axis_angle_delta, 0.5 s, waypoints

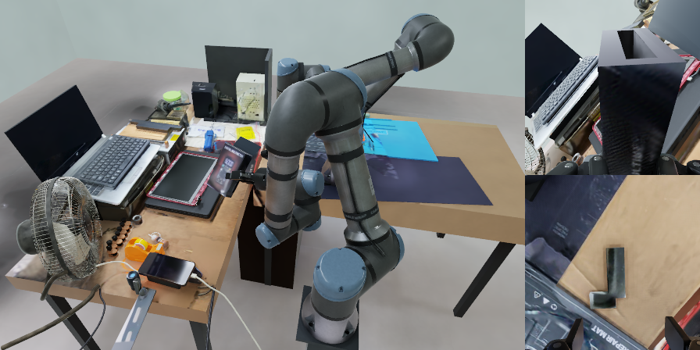R 245 -400 104, 0 -4 -100, 79 61 -3, 76. L 370 -40 149, 92 -26 -31, -40 -62 -68, 34. Camera 73 807 899, 17 -75 -64, -98 -22 0

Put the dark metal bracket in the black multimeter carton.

right position: -0.7 -1.3 -7.1; rotation: 0.58 -0.10 0.81 3.8; gripper: 7.6
left position: 0.0 0.0 0.0; rotation: -0.91 -0.25 -0.34 0.1; gripper: 1.5
